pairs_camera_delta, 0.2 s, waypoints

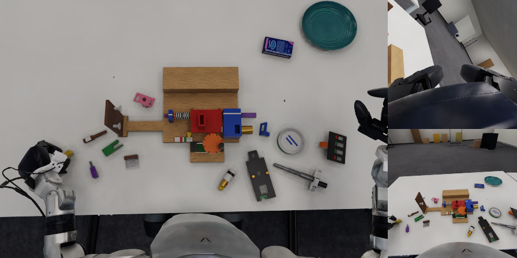R 302 -54 494, -80 -57 17, 30 -63 -72, 22, tips -19 65 119, -19 102 118, -53 46 56. L -377 80 806, 27 -2 96, -66 -73 17, 24, tips 7 68 123, 13 107 121, 51 52 62. Camera 832, 0 -22 -98

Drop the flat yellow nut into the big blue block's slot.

R: rotation rx=+0.0 ry=+0.1 rz=-0.1 grip=+6 thumb thumb_x=+0 thumb_y=+0 thumb_z=+0 index index_x=+0 index_y=-1 index_z=+0 | L: position x=-2 y=+2 z=+0 rotation rx=-0.4 ry=-0.4 rz=-0.3 grip=+6 thumb thumb_x=+0 thumb_y=+1 thumb_z=+0 index index_x=+0 index_y=-1 index_z=+0
